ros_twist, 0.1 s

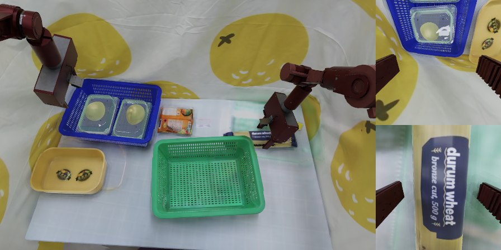R 547 -285 37, -16 26 -95, 99 9 -14, 91. L 523 366 298, 22 23 -95, -97 7 -21, 92. Camera 64 -19 890, 52 3 -86, 6 -100 0

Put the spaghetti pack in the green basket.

right_twist: {linear: {x: -0.006, y: -0.004, z: -0.028}, angular: {x: 0.00, y: 0.00, z: 0.00}}
right_gripper: {position: 0.088}
left_twist: {linear: {x: 0.000, y: 0.000, z: 0.000}, angular: {x: 0.00, y: 0.00, z: 0.00}}
left_gripper: {position: 0.092}
